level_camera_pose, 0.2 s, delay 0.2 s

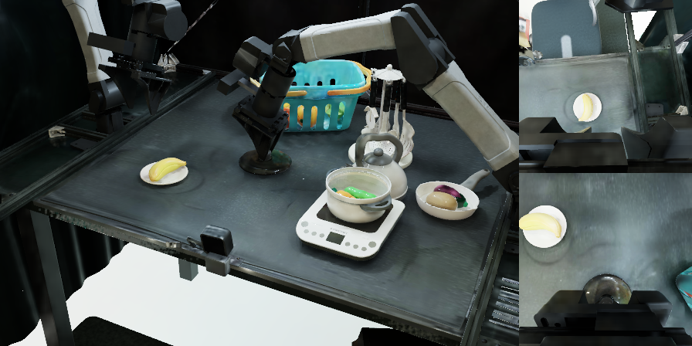R 11 627 1192, -36 92 17, 45 1 89, 23. L -244 520 1196, -24 91 -35, -84 -2 54, 58. Camera 656, 0 49 87, 100 1 0
R503657548464592517545501589023 L439630549476591465416498554058

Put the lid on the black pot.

R502645544461590519545501589000
